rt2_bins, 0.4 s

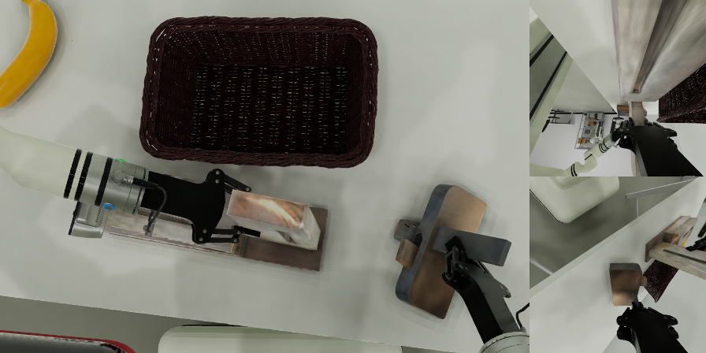R 208 -292 88, 77 25 -59, 28 70 66, 9. L 241 -50 110, -18 -87 -46, 98 -20 -1, 28. Camera 134 -200 850, 21 17 -96, 3 -98 -17

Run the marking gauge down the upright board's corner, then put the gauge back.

0 128 128 128 128 128 128 255 128 128 128 128 128 128 255
